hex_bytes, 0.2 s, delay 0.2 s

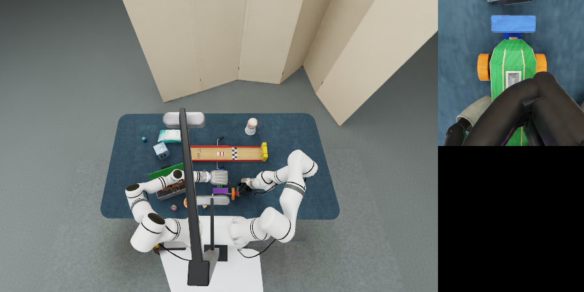R 87 1214 254, -78 42 -47, 2 76 65, 22, tips -17 97 116, -34 121 143, -32 80 87, -42 81 67, -56 83 55. L -14 1204 317, 1 100 -8, 100 -1 -1, 43, tips -3 91 124, 13 133 146, 18 80 84, 35 78 77, 50 82 63. Camera 1260, -2 90 43, 100 2 0

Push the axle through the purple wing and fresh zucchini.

8737F988B800800800F718008008008008008008008008008008008008008008007EF8097F9800800800C27800800800800800800800800800800800800800800800
